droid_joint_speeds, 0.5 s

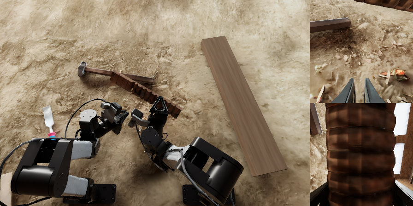R joints 52 102 27 66 59 -75, 331 -35 144, 99 -11 -8, 6 -13 99, 72. L joints -4 94 16 48 36 9, 321 110 61, 66 -63 -41, -63 -76 16, 14. Camera 27 -22 853, 40 0 -92, 1 -100 0

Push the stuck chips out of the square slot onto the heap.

[0.07, 0.34, -0.01, 0.43, 0.07, 0.03, 0.44, 0.01, 0.00, 0.01, 0.00, 0.02, 0.00, 0.87]
